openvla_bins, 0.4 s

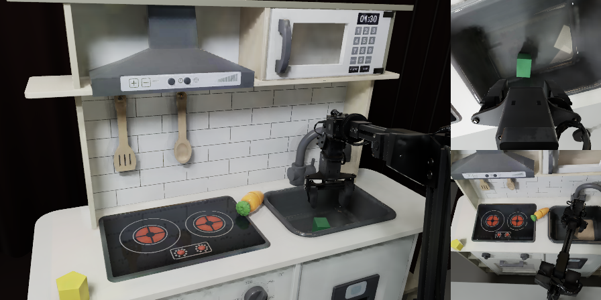R 204 99 752, 0 93 36, 100 -2 8, 51. Camera 401, 3 -93 -37

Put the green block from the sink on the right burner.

128 133 131 129 128 128 255
